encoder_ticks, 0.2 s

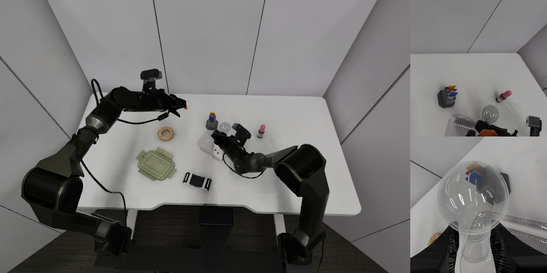R joints 41 111 -44 22 -38 40, 389 -43 105, 81 39 -43, -3 -71 -71, 26. L joints -14 82 -73 -43 43 22, 370 95 315, 52 -64 -57, -43 -77 47, 20. Camera -162 -14 910, 56 3 -83, 5 -100 0
2516,3309,1542,2294,1618,2500,26,1893,2979,1215,1560,2537,2303,20

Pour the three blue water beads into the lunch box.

2506,3284,1556,2279,1640,2625,13,1893,2979,1215,1560,2537,2303,7
